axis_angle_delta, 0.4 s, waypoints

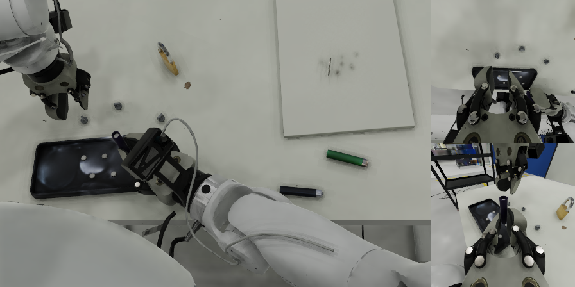R 388 111 67, 47 88 0, 88 -47 0, 12. L 463 213 72, 3 0 -100, 19 -98 0, 28. Camera 3 -215 860, 44 21 -87, 12 -98 -17

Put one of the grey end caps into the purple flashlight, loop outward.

right position: 0.0 0.0 0.0; gripper: 0.0
left position: 0.8 1.1 -3.1; rotation: -0.06 0.27 0.96 6.2; gripper: 2.8
